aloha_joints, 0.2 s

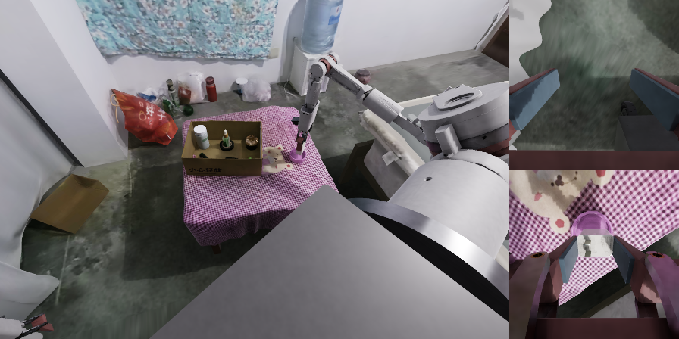R joints 131 -30 -118 -79 65 101 -17, 473 -633 79, 0 0 -100, 34 -94 0, 39. L joints -100 -85 105 -96 -8 103 -16, 536 386 -43, 2 -2 -100, -1 -100 2, 78. Torso joints 291. Base. Head -42 51. Camera 99 -38 781, 45 -41 -79, -67 -74 0
[-1.740, -1.492, 1.841, -1.672, -0.137, 1.790, -0.279, 1.00, 2.291, -0.516, -2.055, -1.374, 1.129, 1.771, -0.293, 0.50, 0.291, 0.000, 0.000, 0.000, -0.732, 0.893]

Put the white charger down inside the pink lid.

[-1.740, -1.492, 1.841, -1.672, -0.137, 1.790, -0.279, 1.00, 2.286, -0.522, -2.056, -1.375, 1.129, 1.761, -0.289, 0.36, 0.291, 0.000, 0.000, 0.001, -0.730, 0.891]
